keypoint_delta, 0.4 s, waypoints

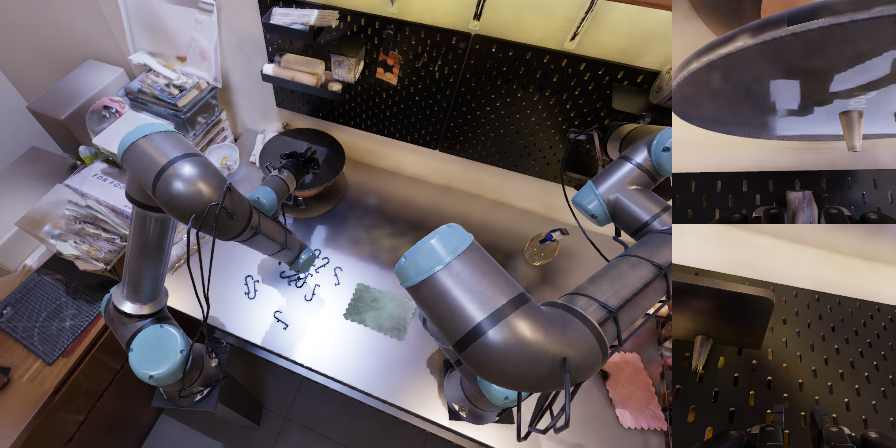R 584 613 668, 10 60 79, -99 -1 14, 22. L -81 844 836, 37 29 88, -92 -1 38, 19. Camera 1038, 0 83 56, 100 0 0

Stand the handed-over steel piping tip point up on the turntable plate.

R645524466556516454556517485 L500500500518500493482500507
